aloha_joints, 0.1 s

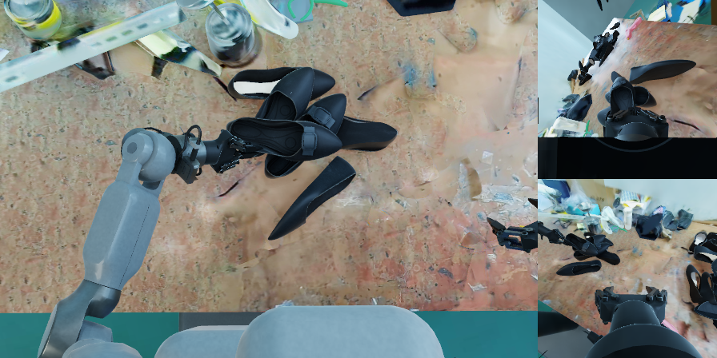R joints 24 -39 -76 123 57 -32 -30, 290 -439 261, 51 24 -82, 40 -92 -2, 89. L joints 51 -66 -10 -88 37 -29 59, 454 33 97, 20 -75 -63, -71 34 -62, 6. Camera 118 15 1388, 20 0 -98, -1 -100 0
[0.891, -1.155, -0.173, -1.534, 0.651, -0.512, 1.035, 0.07, 0.423, -0.681, -1.327, 2.153, 0.989, -0.564, -0.528, 1.00]

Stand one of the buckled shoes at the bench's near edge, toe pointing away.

[0.883, -1.144, -0.186, -1.604, 0.606, -0.468, 1.090, 0.00, 0.423, -0.681, -1.327, 2.153, 0.989, -0.564, -0.528, 1.00]
